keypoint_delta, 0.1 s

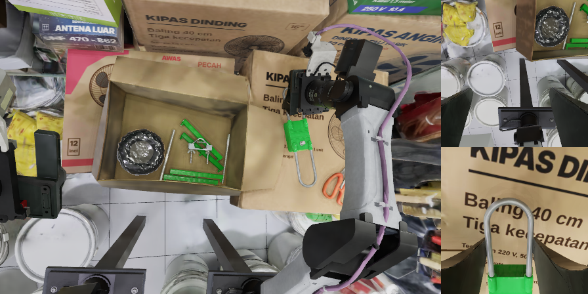R 301 629 170, -12 93 35, 99 7 14, 51. L -195 387 -2, 3 88 47, 99 3 -11, 87. Camera 701, 17 98 8, 99 -17 0

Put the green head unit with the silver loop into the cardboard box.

R502453496539497520458490513 L500500500
